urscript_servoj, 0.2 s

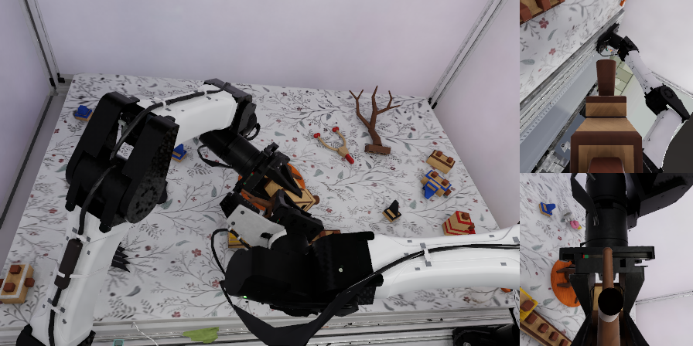R joints 86 129 110 -47 74 3, 213 66 204, 97 1 -24, 22 -46 86, 27. L joints -35 129 105 -80 75 -14, 238 34 180, -60 -76 -25, 21 -46 86, 31. Camera -122 206 699, 62 -18 -77, -10 -98 15
servoj([1.5095, 2.2546, 1.9216, -0.8187, 1.2927, 0.0474]) # right
rq_move(182) # right
servoj([-0.6045, 2.2517, 1.8245, -1.3897, 1.3046, -0.2367]) # left
rq_move(172) # left

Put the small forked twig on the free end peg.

servoj([1.5096, 2.2556, 1.9216, -0.8180, 1.2954, 0.0488]) # right
rq_move(214) # right
servoj([-0.6103, 2.2501, 1.8255, -1.3865, 1.3003, -0.2531]) # left
rq_move(206) # left
